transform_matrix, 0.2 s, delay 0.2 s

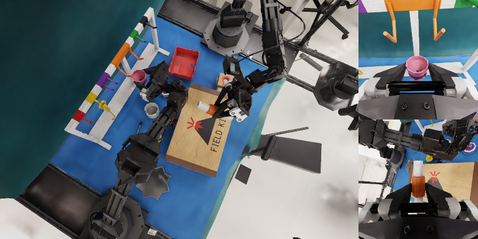R -126 -23 261, 44 63 -64, 33 -78 -53, 31. L 205 -52 120, 97 1 -25, 0 -100 -3, 56. Camera -118 201 891, 12 -22 -97, -87 -49 0
right matrix: 0.833 0.331 0.443 -0.126 -0.025 -0.778 0.628 -0.023 0.552 -0.535 -0.640 0.261; gripper: 0.031
left matrix: 0.251 0.000 0.968 0.205 -0.031 -0.999 0.008 -0.052 0.967 -0.032 -0.251 0.120; gripper: 0.056

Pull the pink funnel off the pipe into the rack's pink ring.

right matrix: 0.834 0.330 0.442 -0.126 -0.026 -0.777 0.629 -0.023 0.551 -0.536 -0.639 0.261; gripper: 0.019
left matrix: 0.252 0.009 0.968 0.205 -0.030 -0.999 0.017 -0.052 0.967 -0.033 -0.252 0.120; gripper: 0.068
